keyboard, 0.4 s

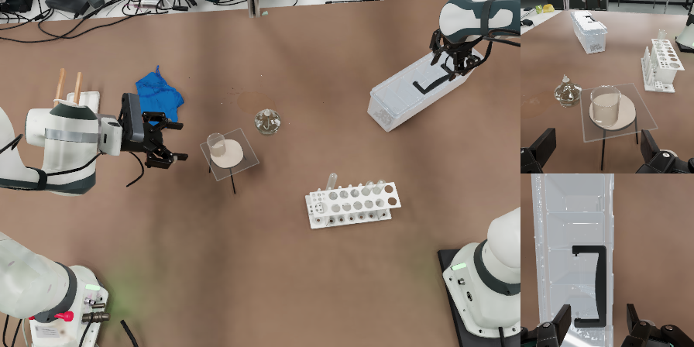R 494 939 775, 0 100 -1, 58 -1 -81, 64. L -211 918 538, 84 51 18, 21 -1 -98, 88. Camera 1117, -2 90 44, 100 2 0

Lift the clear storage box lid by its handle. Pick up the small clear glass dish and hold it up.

R> f2 s1 e1 L> d2 f1 s2 i1
